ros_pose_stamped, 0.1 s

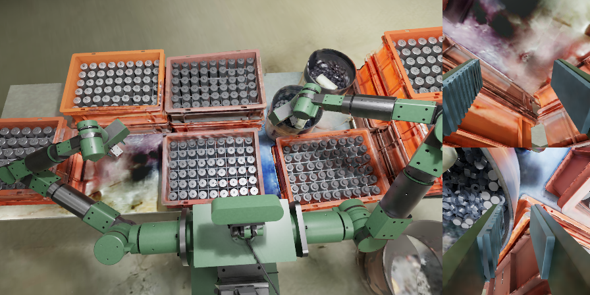R 433 -208 213, 19 9 -98, -47 88 -1, 22. L 334 441 240, 16 14 -98, -68 74 0, 59. Camera -24 52 1128, 35 -1 -94, -6 -100 -1
right_pose: {position: {x: 0.4326, y: -0.2079, z: 0.2133}, orientation: {x: -0.243, y: 0.964, z: 0.022, w: 0.104}}
right_gripper: {position: 0.0221}
left_pose: {position: {x: 0.3344, y: 0.4410, z: 0.2399}, orientation: {x: -0.362, y: 0.926, z: 0.039, w: 0.099}}
left_gripper: {position: 0.0593}

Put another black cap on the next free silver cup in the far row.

right_pose: {position: {x: 0.4736, y: -0.2581, z: 0.2100}, orientation: {x: -0.245, y: 0.963, z: 0.028, w: 0.107}}
right_gripper: {position: 0.0224}
left_pose: {position: {x: 0.3352, y: 0.4389, z: 0.2393}, orientation: {x: -0.360, y: 0.927, z: 0.038, w: 0.098}}
left_gripper: {position: 0.0598}
